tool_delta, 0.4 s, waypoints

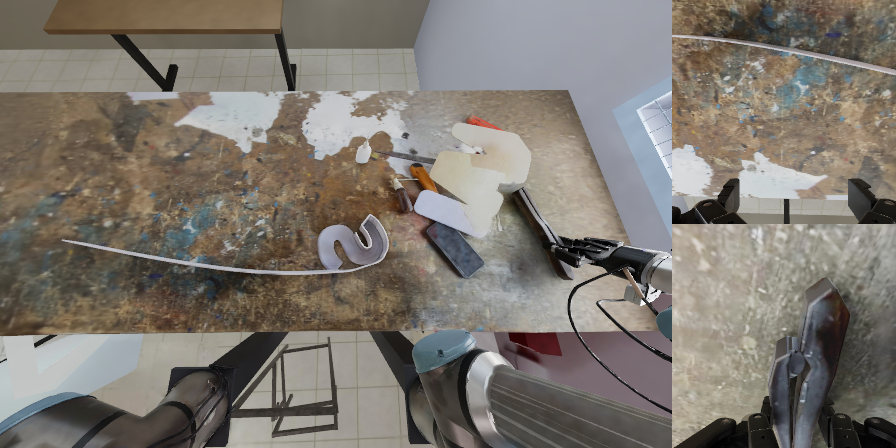R 634 537 85, -16 87 48, -95 -1 -30, 40. L -407 149 53, 1 87 49, -100 2 -3, 88. Camera 565, 0 97 25, 100 0 0

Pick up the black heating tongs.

R446542400504500507460
